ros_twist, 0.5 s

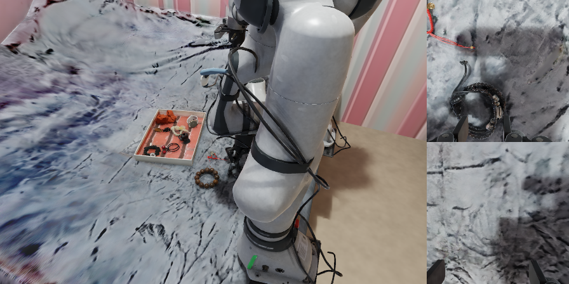R 370 -448 214, 0 0 -100, 11 -99 0, 89. L 157 21 52, 0 2 -100, -76 -65 -1, 41. Camera -21 701 767, 30 -69 -66, -91 -40 0

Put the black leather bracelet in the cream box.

right_twist: {linear: {x: 0.000, y: 0.000, z: 0.000}, angular: {x: 0.00, y: 0.00, z: 0.00}}
right_gripper: {position: 0.089}
left_twist: {linear: {x: -0.006, y: 0.000, z: -0.003}, angular: {x: 0.00, y: 0.01, z: -0.02}}
left_gripper: {position: 0.042}
